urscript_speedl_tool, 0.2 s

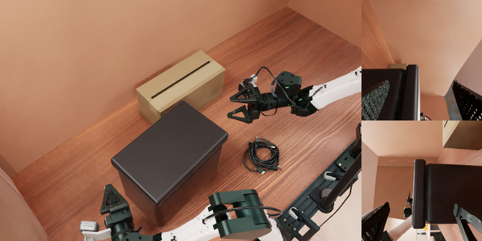R 172 852 666, -98 5 -18, 4 100 5, 91. L -179 827 348, -36 -3 93, 3 -100 -2, 91. Camera 1090, 0 81 58, 100 0 0

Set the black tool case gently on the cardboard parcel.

speedl(in_tool([-0.032, -0.005, 0.055, 0.06, -0.06, 0.10]), a=5) # right
rq_move(0) # right
speedl(in_tool([-0.014, -0.030, 0.011, 0.00, -0.03, -0.10]), a=5) # left
rq_move(0) # left
